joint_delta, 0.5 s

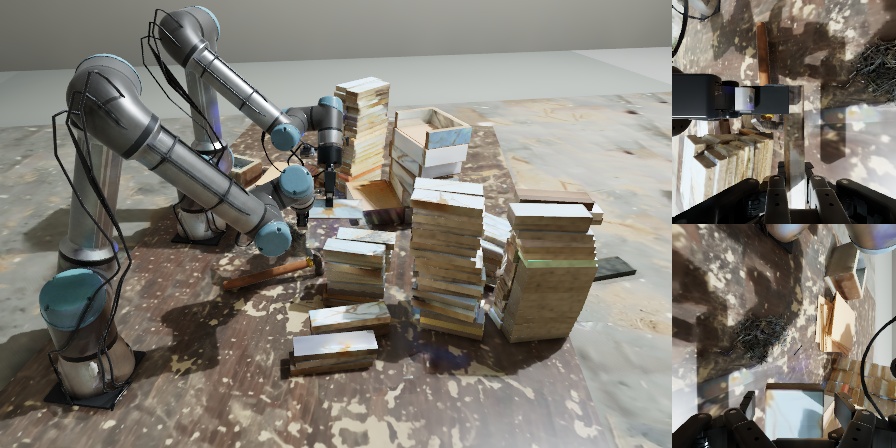R joints 116 -72 119 -158 -44 27, 356 231 146, -10 76 -64, -9 64 77, 79. L joints 89 -90 130 -137 -130 -12, 426 256 151, 8 -64 -76, -10 76 -65, 19. Camera 613 -978 819, -12 85 -51, 99 14 0

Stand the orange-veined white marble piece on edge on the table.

R474459509560504467499 L496499497511510522481
